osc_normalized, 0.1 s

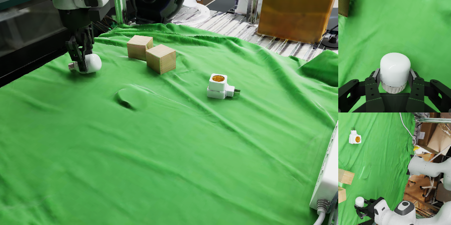R 531 249 43, -1 0 -100, -89 -46 1, 47. Camera 69 -334 418, 65 44 -62, 54 -84 -3

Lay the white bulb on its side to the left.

[0.000, 0.000, 0.000, 0.000, 0.000, 0.000, -1.00]
